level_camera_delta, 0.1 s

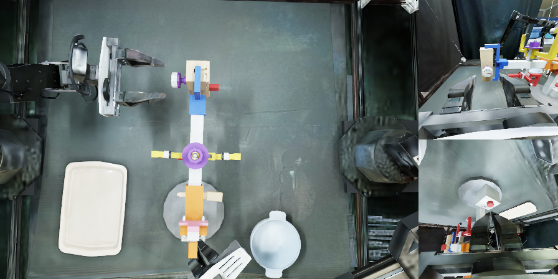R 0 600 -182, -33 86 38, -76 -1 -65, 0. L -70 536 155, 100 -7 -3, -3 -2 -100, 55. Camera 699, 5 100 7, 100 -5 0

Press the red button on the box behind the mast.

R499499503500501500500 L500500500500500500501
